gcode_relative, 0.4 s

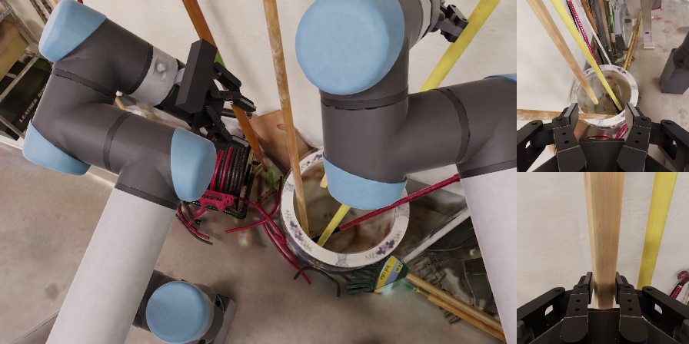R 477 29 951, 84 -25 -49, -29 -96 -1, 23. L 315 226 768, 24 -65 -72, -97 -16 -17, 55. Camera 30 89 1305, 36 14 -92, 36 -93 0

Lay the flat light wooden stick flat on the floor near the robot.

T1 G91 G1 X-80.2 Y-15.5 Z39.9 A3.6 B1.2 C-6.9 S0.2
T2 G91 G1 X0.0 Y0.0 Z0.0 A0.0 B0.0 C0.0 S55.0
